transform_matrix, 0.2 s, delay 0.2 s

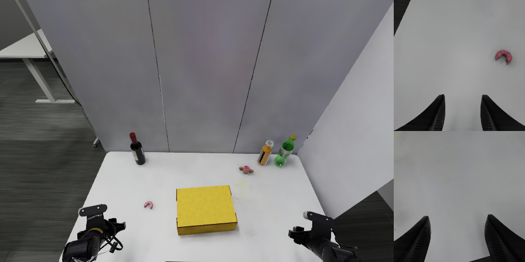R 188 -352 205, 56 -10 -82, -24 -97 -4, 50. L 193 355 216, 58 15 -80, 24 -97 -1, 34. Camera -46 32 945, 71 2 -71, 3 -100 1
right matrix: 0.790 -0.240 0.564 0.188 -0.221 -0.970 -0.103 -0.352 0.572 -0.043 -0.819 0.205; gripper: 0.050
left matrix: 0.777 0.244 0.581 0.193 0.190 -0.970 0.153 0.355 0.601 -0.009 -0.799 0.216; gripper: 0.034

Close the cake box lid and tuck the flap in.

right matrix: 0.758 -0.235 0.608 0.191 -0.207 -0.971 -0.117 -0.355 0.618 -0.037 -0.785 0.216
left matrix: 0.777 0.243 0.581 0.192 0.188 -0.970 0.154 0.356 0.601 -0.010 -0.799 0.216
